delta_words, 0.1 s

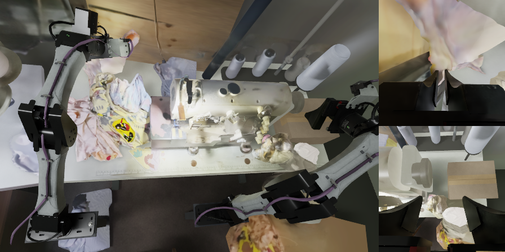R 532 543 311, -5 55 83, 100 1 6, 87. L -239 696 600, 14 76 63, 17 61 -77, 12. Camera 852, 16 90 40, 98 -17 0

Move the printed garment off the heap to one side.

R right 0 L right 2 down 38 away 4 tipnear 2 tipleft 1 close 12
